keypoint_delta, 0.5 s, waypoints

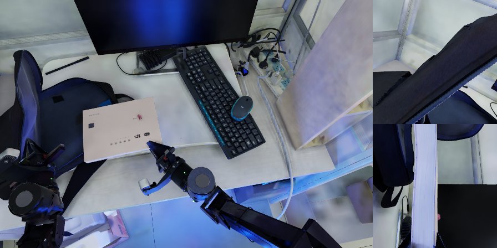R -90 612 230, -74 3 67, -2 -100 2, 17. L -388 565 219, -51 3 86, 78 -39 48, 0. Camera 807, 1 90 44, 100 -1 0

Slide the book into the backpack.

R415501490512489513512523513 L500500500500500500500500500
